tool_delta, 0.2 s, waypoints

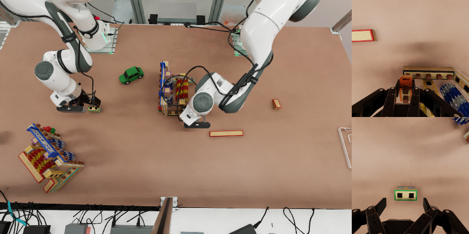R -478 865 358, 0 100 0, -100 0 3, 87. L 101 856 322, 2 97 25, -100 1 2, 32. Camera 935, 0 95 32, 100 0 0

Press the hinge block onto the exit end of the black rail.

R500500500500500500501 L502503505500500500468
